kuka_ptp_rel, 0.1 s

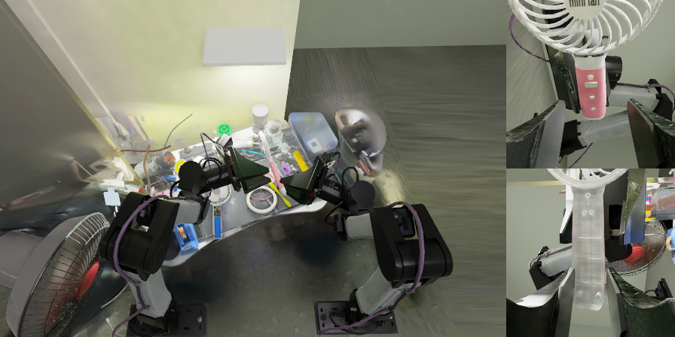R joints 4 103 27 88 -60 107, 310 -66 191, 43 90 11, -4 15 -99, 30. L joints -16 110 43 78 57 -98, 336 -15 194, 29 -95 10, -5 9 99, 58. Camera -11 14 860, 48 0 -88, -2 -100 -1

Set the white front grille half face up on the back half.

R: PTP_REL {A1 0.02, A2 -0.15, A3 -0.06, A4 -0.95, A5 0.17, A6 0.07}
R: GRIP(0.0)
